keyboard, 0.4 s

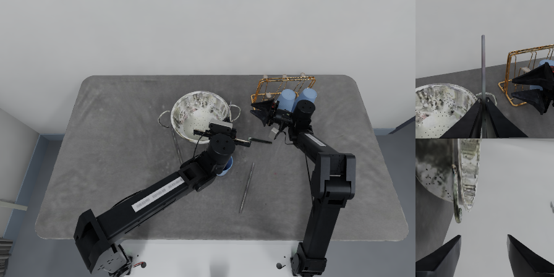R 176 719 480, -92 6 40, -8 -100 -2, 43. L 57 597 352, 26 27 93, 96 -1 -27, 3. Camera 870, -1 90 44, 100 1 0

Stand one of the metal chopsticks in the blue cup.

R> x1 L> a2 f47 s13 x3
